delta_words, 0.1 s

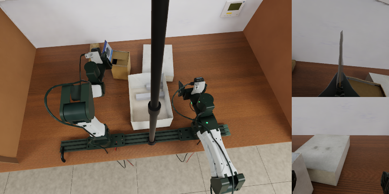R 213 702 450, -21 8 98, 98 5 20, 93. L -239 659 612, 12 1 99, 96 -24 -12, 2. Camera 890, -1 89 46, 100 2 0

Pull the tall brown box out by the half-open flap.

R right 0 L left 14 down 11 away 1 tipnear 2 cw 2 tipright 14 close 2
